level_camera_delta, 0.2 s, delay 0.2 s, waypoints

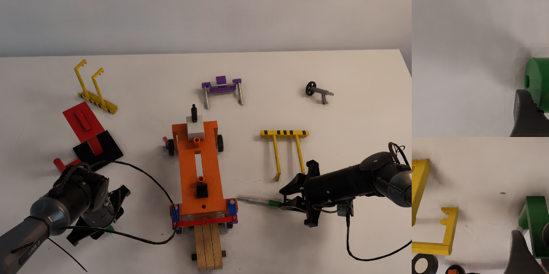R 177 772 326, -63 77 11, -18 -1 -98, 29. L -213 766 269, -8 99 7, 65 -1 76, 27. Camera 813, 0 84 54, 100 0 0

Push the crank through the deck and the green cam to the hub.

R501501499500501501494 L500503502500500500493
